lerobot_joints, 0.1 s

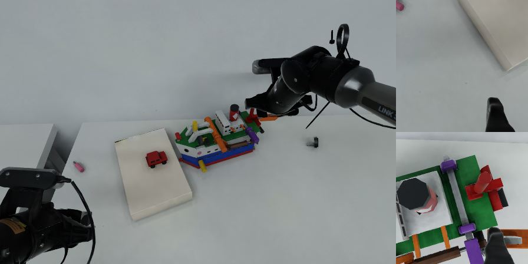R joints 24 117 -100 -14 51 26, 490 -135 168, 48 1 -88, 4 -100 1, 41. L joints -4 51 -30 -6 36 6, 224 261 175, 60 -8 -79, -13 -99 0, 33. Camera 37 36 585, 68 1 -73, -1 -100 -3
{"right_j1.pos": 23.6, "right_j2.pos": 117.1, "right_j3.pos": -100.2, "right_j4.pos": -13.5, "right_j5.pos": 51.1, "right_j6.pos": 26.1, "right_grip.pos": 41, "left_j1.pos": -4.2, "left_j2.pos": 51.5, "left_j3.pos": -30.0, "left_j4.pos": -5.5, "left_j5.pos": 35.5, "left_j6.pos": 6.0, "left_grip.pos": 33}

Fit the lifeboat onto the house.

{"right_j1.pos": 27.3, "right_j2.pos": 114.6, "right_j3.pos": -97.9, "right_j4.pos": -10.7, "right_j5.pos": 50.2, "right_j6.pos": 20.0, "right_grip.pos": 0, "left_j1.pos": -4.2, "left_j2.pos": 51.5, "left_j3.pos": -30.0, "left_j4.pos": -5.5, "left_j5.pos": 35.5, "left_j6.pos": 6.0, "left_grip.pos": 34}
